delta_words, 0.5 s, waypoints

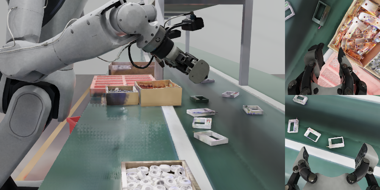R 148 129 941, 76 60 26, 31 1 -95, 121. L 104 161 1523, 40 87 -27, -77 17 -61, 31. Camera 309, 0 19 98, 100 0 0

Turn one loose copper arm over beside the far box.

L left 16 down 32 near 54 tipaway 14 cw 21 tipleft 10 close 1
